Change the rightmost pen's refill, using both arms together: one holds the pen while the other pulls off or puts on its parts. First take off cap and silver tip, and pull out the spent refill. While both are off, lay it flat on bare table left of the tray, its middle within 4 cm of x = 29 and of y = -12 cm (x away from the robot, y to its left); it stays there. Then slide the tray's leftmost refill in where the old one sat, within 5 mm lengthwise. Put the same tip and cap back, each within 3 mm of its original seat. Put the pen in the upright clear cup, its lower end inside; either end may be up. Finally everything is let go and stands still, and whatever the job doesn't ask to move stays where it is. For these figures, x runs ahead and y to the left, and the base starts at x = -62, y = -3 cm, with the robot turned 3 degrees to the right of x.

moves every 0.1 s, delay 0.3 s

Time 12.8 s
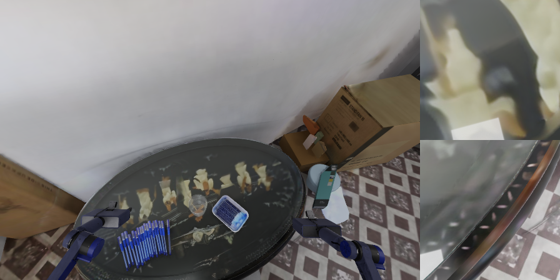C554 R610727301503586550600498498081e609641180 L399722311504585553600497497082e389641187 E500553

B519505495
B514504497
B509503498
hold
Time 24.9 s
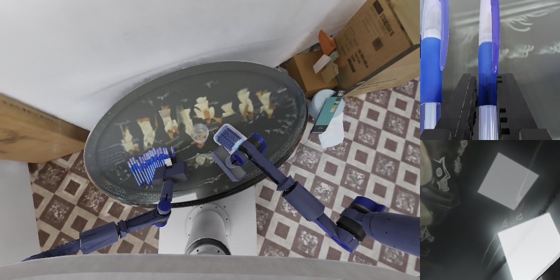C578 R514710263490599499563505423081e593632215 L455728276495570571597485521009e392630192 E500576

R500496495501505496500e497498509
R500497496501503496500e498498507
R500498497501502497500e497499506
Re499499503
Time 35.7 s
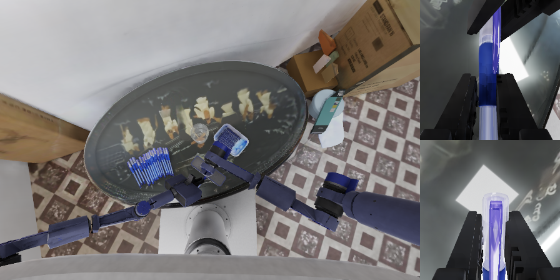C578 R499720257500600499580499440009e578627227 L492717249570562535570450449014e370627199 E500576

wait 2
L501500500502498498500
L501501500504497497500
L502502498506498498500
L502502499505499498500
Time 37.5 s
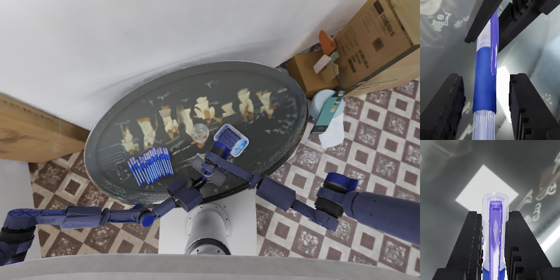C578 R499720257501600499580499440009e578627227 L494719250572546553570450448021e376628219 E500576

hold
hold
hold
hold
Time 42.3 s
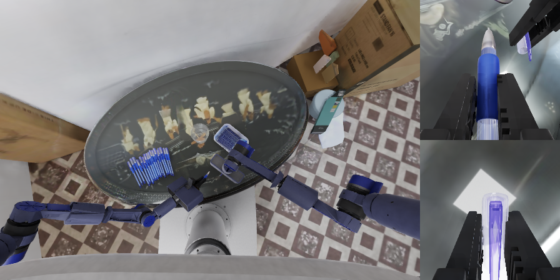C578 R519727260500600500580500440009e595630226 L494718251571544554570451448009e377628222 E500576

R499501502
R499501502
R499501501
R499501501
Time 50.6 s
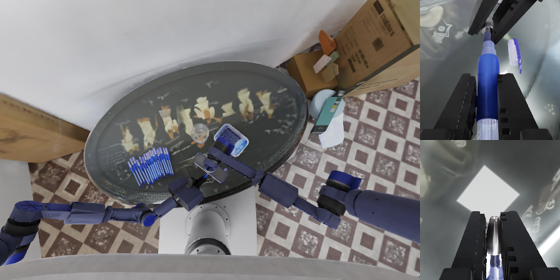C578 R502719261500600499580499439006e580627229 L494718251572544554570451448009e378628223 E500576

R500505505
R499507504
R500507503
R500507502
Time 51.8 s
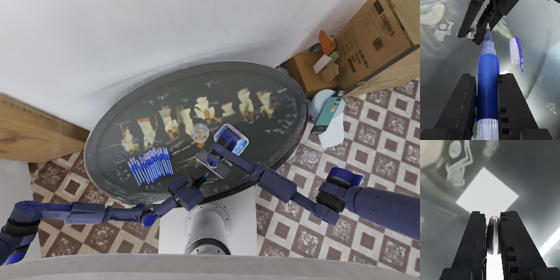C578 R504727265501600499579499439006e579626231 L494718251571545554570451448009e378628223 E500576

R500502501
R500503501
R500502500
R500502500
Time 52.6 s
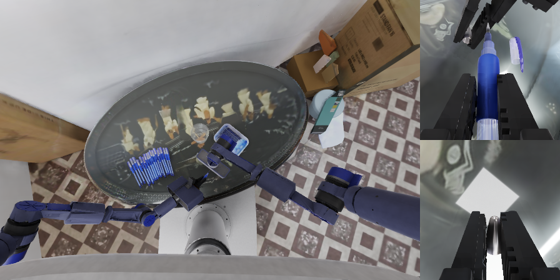C578 R504729265501600499579499439006e578626231 L494718251571545554570451448009e378628223 E500576

R500502499
R500502498
R500501498
R500501498
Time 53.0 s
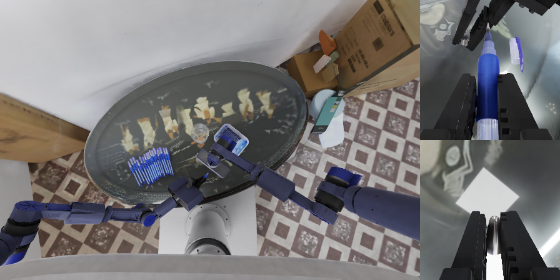C578 R504729265501600499579499439006e578626231 L494718251571545554570451448009e378628223 E500576

hold
R500501500500500500514
R500501500500500500514
R500500500500500500509
hold
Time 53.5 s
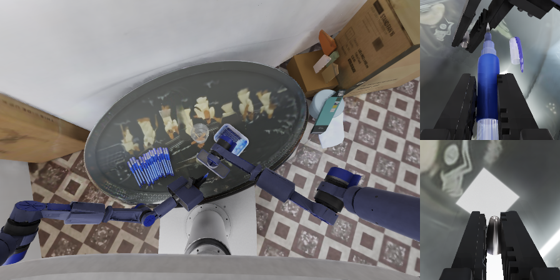C578 R504730265501600499579499439010e578626231 L494718251571545554570451448009e378628223 E500576

hold
hold
hold
hold
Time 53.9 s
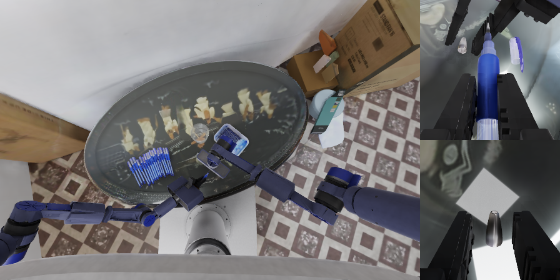C578 R504730265501600499579499439018e578626231 L494718251571545554570451448009e378628223 E500576

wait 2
R501494499
R501488498
R501486498
R501487498
R501487498
R501490498
R500493497
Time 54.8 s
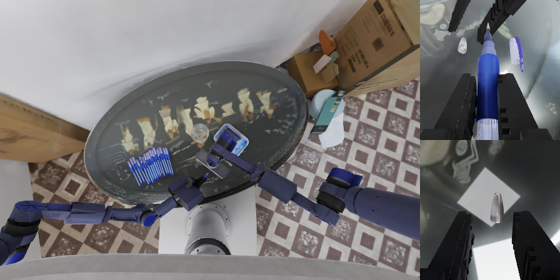C578 R503724265500600500580500439018e580626230 L494718251571545554570451448009e378628223 E500576

R499493496
R497493496
R495494496
R495497495
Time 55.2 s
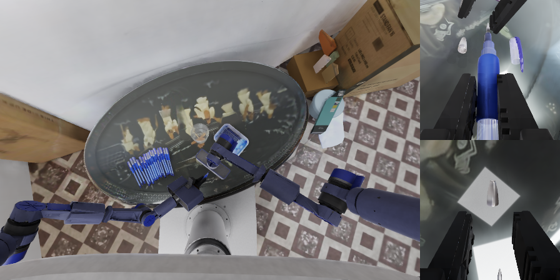C578 R503720264500600500580500439018e581627230 L494718251571545554570451448009e378628223 E500576

R497500495
R497500496
R498500497
R498500497
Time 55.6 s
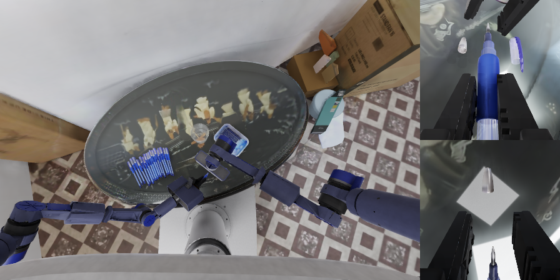C578 R503719262500600499579499439018e581627229 L494718251571545554570451448009e378628223 E500576

R498500497
R498500497
R498500497
R498500498
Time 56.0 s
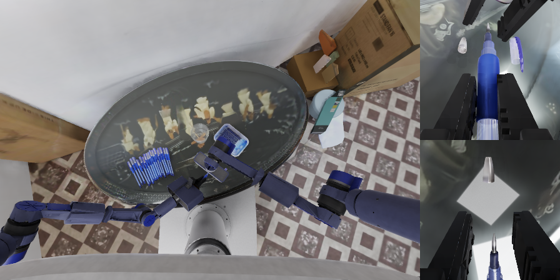C578 R502719261500600499579500439018e580627229 L494718251571545554570451448009e378628223 E500576

R499500498
R499500498
R498500498
R498500498
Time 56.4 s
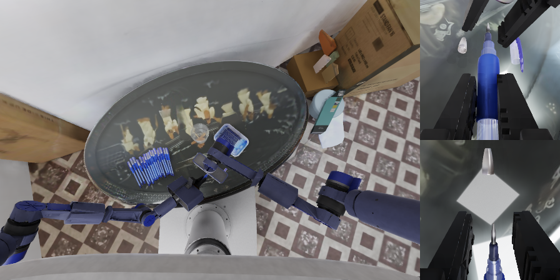C578 R501719260500600499579499439018e580627228 L494718251571545554570451448009e378628223 E500576

R499500498
R499500497
R498500497
R498501498
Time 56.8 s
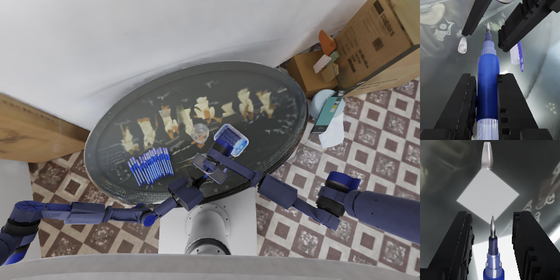C578 R501719259500600499579499439018e579627228 L494718251571545554570451448009e378628223 E500576

R499500499
hold
hold
hold
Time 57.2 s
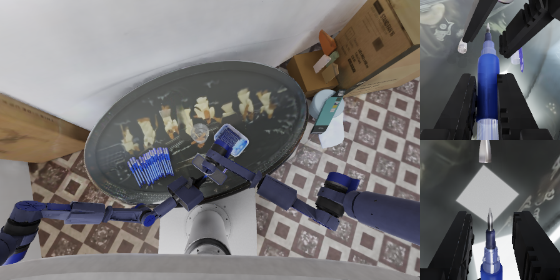C578 R500719258501600499579499439018e579627227 L494718251571545554570451448009e378628223 E500576

hold
R500500501
R500500502
R500500502
R500499502
R500499502
R499500503
R499500502
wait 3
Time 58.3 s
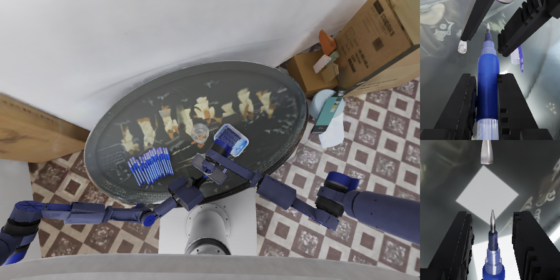C578 R500719259501600499579499439018e579627228 L494718251571545554570451448009e378628223 E500576

hold
R500500500500500500481
R500500500500500500481
R500500500500500500492
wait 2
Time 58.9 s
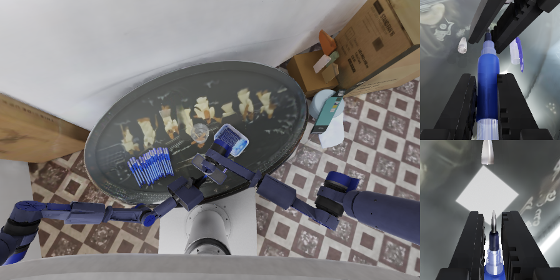C578 R500719259501600499580499439003e578627228 L494718251571545554570451448009e378628223 E500576

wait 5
R503500504
R506499507
R508499510
R508500511
R508500512
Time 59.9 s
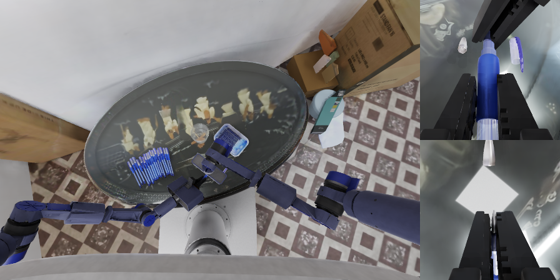C578 R500719260500600499580499440003e579627229 L494718252571544554570451448009e378628223 E500576

R508500511
R509501511
R509501512
R509500512
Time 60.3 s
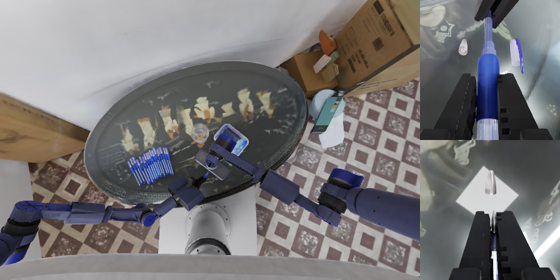C578 R504719264500600499580499440003e581627231 L494718252571544554570451448009e378628223 E500576

R508500512
R509500512
R509500512
R507500509
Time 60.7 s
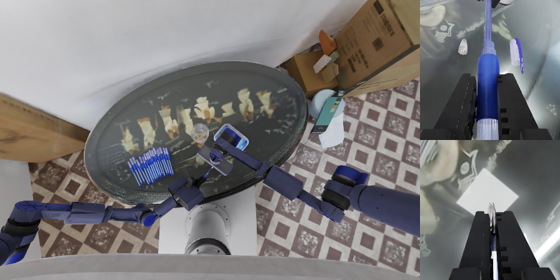C578 R507719269500600499580499440003e583626233 L494718251571544554570451448009e378628223 E500576

R503500503500500500514
R501500500500500500509
hold
hold
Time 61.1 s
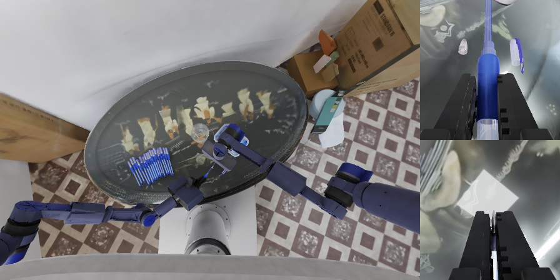C578 R510719273500600499580499439007e585626234 L494718251571544554570451448009e378628223 E500576

hold
hold
R496501495
R493501490
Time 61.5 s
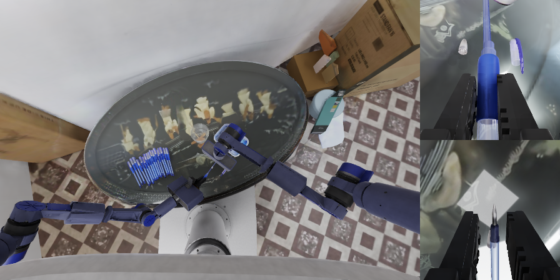C578 R510719273500600499579499439012e585626234 L494718251571544554570451448009e378628223 E500576

R492501489
R492501489
R493501490
R494501491
R495500492
R497500495
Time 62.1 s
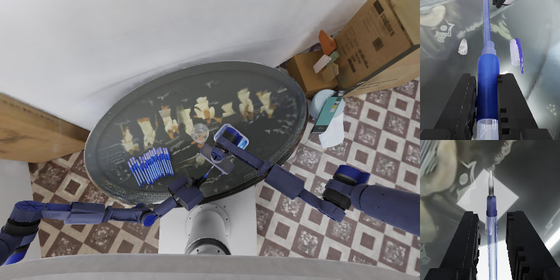C578 R507719268500600499579499439012e583627232 L494718251571544554570451448009e378628223 E500576

R496500496
R496500495
R496500494
R496500495
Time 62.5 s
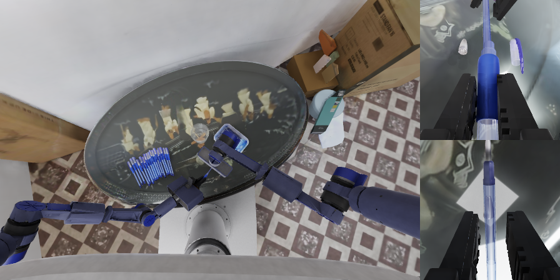C578 R505720266500600499579499439012e582627231 L494718251571544554570451448009e378628223 E500576

R496500495
R497500496
R497500496
R498500497
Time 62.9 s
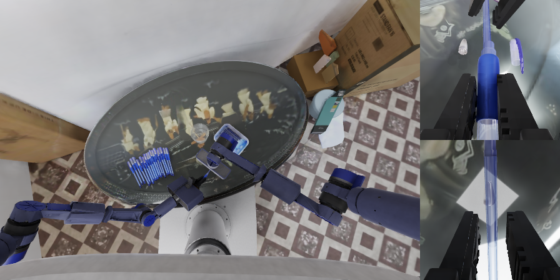C578 R504720264500600499579499439012e581627230 L494718251571544554570451448009e378628223 E500576

R498500497
R498500497
R498500497
R498500498
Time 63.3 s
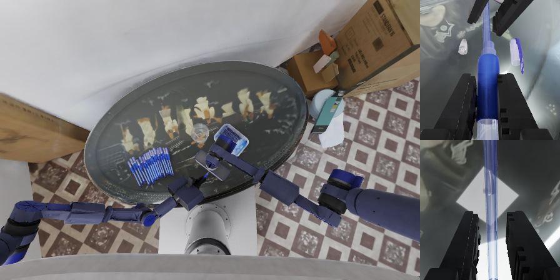C578 R503720262501600499579499439012e580627229 L494718251571544554570451448009e378628223 E500576

R498500498
R498500498
R499500498
R499500498
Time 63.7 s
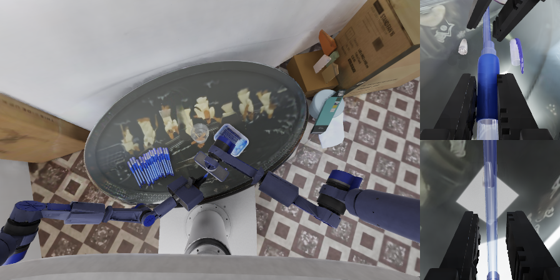C578 R502720261501600499579499439012e580627229 L494718251571544554570451448009e378628223 E500576

R498500498
R498500498
R498500498
R499500498
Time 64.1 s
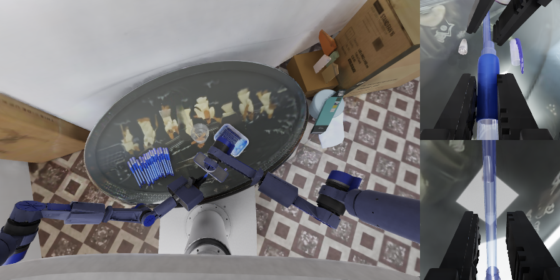C578 R501720261501600499579499439012e579627229 L494718251571544554570451448009e378628223 E500576

R499500498
hold
R499500499500500500487
R499500500500500500487
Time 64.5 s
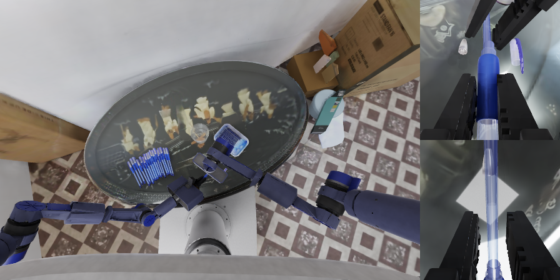C578 R501720260501600499579499439012e579627228 L494718251571544554570451448009e378628223 E500576

hold
hold
hold
hold
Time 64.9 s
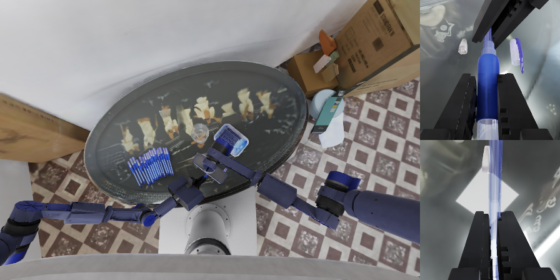C578 R501720260501600499579499439003e579627228 L494718251571544554570451448009e378628223 E500576

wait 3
R503499505
R507498510
R508499512
R507499511
R508499511
R508499512
R508500512
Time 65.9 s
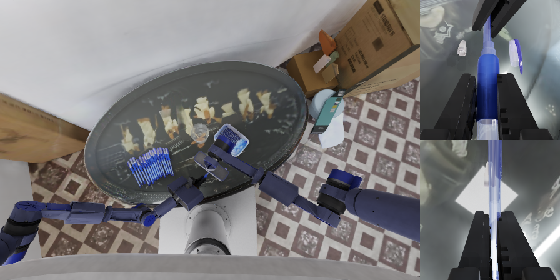C578 R503719263501600499580499440003e580627230 L494718252571544554570451448009e378628223 E500576

R508500512
R509500512
R508500510
R505500511500497502497
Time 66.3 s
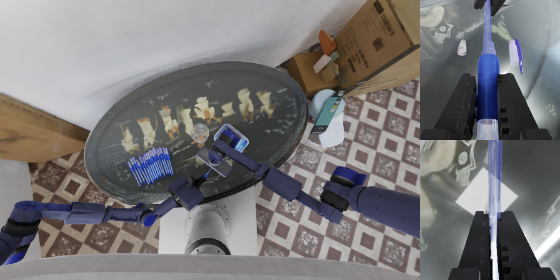C578 R506719268500600499580499440003e583627232 L494718251571544554570451448009e378628223 E500576

R503501512501493503497
R501502511502489505497
R499501509502486506497
R500501508501486506497
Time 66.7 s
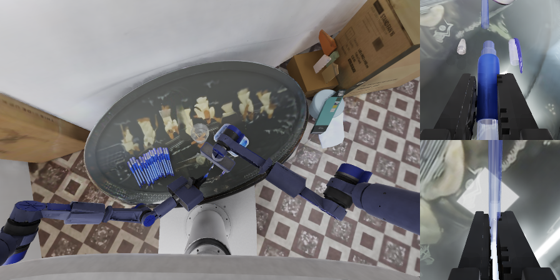C578 R508719273498600500583501444003e586626234 L494718251571544554570451448009e378628223 E500576

R499502509501486506497
R499502510502486507497
R498501509502486507497
R500503509502486506497
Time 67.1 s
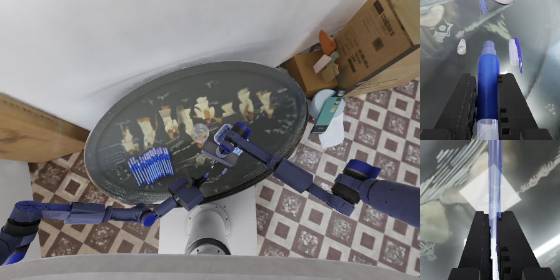C578 R507719277488599501592511463003e591626237 L494718251571544554570451448009e378628223 E500576

R500503509502486506497
R502503505501492504497
R501502505500493503497
R499501506501490504497
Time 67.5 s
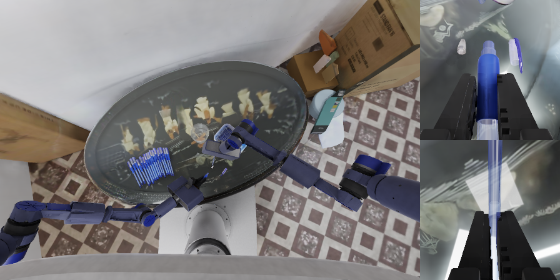C578 R507720280478598500596522484003e596625240 L494718251571544554570451448009e378628223 E500576

R499500506501491504497
R499501505501492504497
R499501505501492504497
R500501505501493503497
